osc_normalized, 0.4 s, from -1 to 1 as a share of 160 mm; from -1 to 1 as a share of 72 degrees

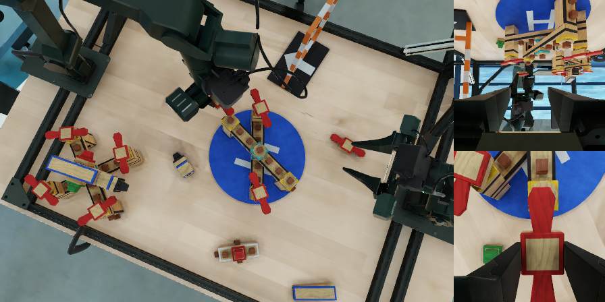R -28 -75 147, 11 23 -97, 91 -42 1, 31. L 1 223 198, 0 -88 -48, 100 0 0, 49. Camera 158 31 766, -14 -7 -99, -38 93 -1

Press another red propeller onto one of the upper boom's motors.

[0.056, 0.059, -0.057, 0.000, -0.001, 0.002, 0.50, 0.000, 0.000, 0.000, 0.000, 0.000, 0.000, -0.23]
